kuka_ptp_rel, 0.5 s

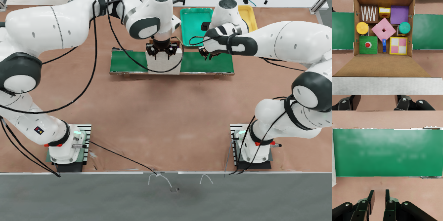R joints -23 -11 56 -137 11 130 25, 398 -263 217, 0 0 -100, 0 -100 0, 22. L joints -37 12 -23 -99 5 113 -62, 330 -9 319, 2 -2 -100, 1 -100 2, 60. Camera -224 -12 1124, 33 -2 -95, -1 -100 1

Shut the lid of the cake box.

L: PTP_REL {A1 1.11, A2 7.29, A3 1.95, A4 10.21, A5 1.75, A6 -3.08, A7 3.91}
L: GRIP(60.4)
